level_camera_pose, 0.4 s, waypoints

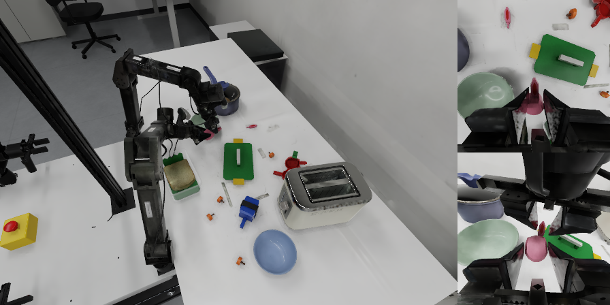R -98 706 684, 84 41 36, 47 -22 -85, 44. L -60 692 692, 29 96 -4, 26 -12 -96, 29. Camera 798, 0 78 63, 100 0 0
R475676421584541536547478415044 L485673423529596496526488404029

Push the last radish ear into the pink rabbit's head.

R475677421582542538549481415000 L487663426532595499526490404030
